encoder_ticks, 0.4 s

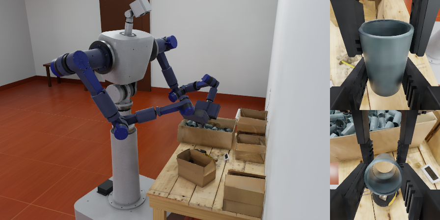R joints -60 110 52 -76 30 73 -50, 373 216 224, -1 71 -71, 100 0 0, 27. L joints 61 74 -66 -104 -59 90 54, 373 238 199, -1 -66 -75, -100 0 1, 26. Base. Head 17 63. Camera 1070 -1254 893, -51 79 -34, 84 54 0
1360,3300,2635,1178,2389,2877,1482,27,2741,2888,1294,867,1375,3072,2663,26,0,0,2048,2244,2765

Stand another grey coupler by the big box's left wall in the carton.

1360,3300,2635,1178,2389,2877,1482,23,2739,2888,1294,868,1372,3072,2665,42,0,0,2048,2243,2764
